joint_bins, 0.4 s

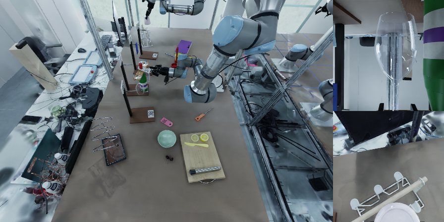R joints 90 -76 82 -66 129 31, 686 -761 291, 38 -1 -93, -17 -98 -6, 62. L joints -17 -141 -81 26 24 331, 570 61 193, 98 -17 0, 17 98 0, 39. Camera 403 1107 996, 1 -59 -80, -100 -4 2

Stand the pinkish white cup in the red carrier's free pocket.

128 128 128 129 128 128 62 128 128 128 128 128 128 116
